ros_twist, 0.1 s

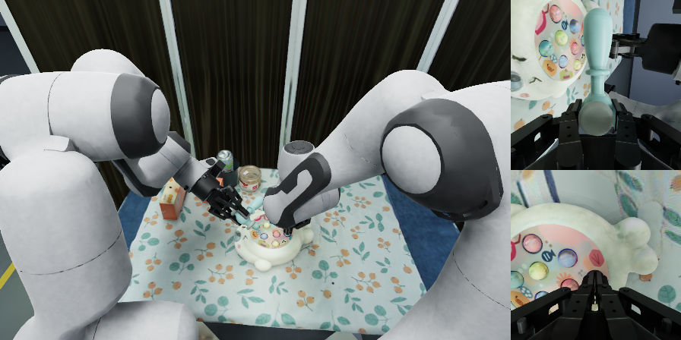R 411 -59 69, 0 -1 -100, -24 -97 1, 2. L 389 87 153, -42 -78 -47, -9 -48 88, 34. Camera -134 37 822, 73 1 -68, 3 -100 1

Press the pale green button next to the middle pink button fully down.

right_twist: {linear: {x: 0.000, y: 0.000, z: 0.000}, angular: {x: 0.00, y: 0.00, z: 0.00}}
right_gripper: {position: 0.000}
left_twist: {linear: {x: 0.000, y: 0.000, z: 0.000}, angular: {x: 0.00, y: 0.00, z: 0.00}}
left_gripper: {position: 0.000}
